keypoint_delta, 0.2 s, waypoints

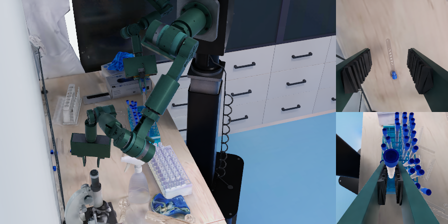R -114 1181 1706, 14 78 -61, -97 0 -22, 11. L -311 1259 1309, -12 97 21, 99 12 1, 48. Base. Head 12 65. Camera 1352, 0 61 80, 100 0 0

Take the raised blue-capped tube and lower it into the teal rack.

R501512500488500497510500502 L480522495520497502512510482 B500500499 E500500
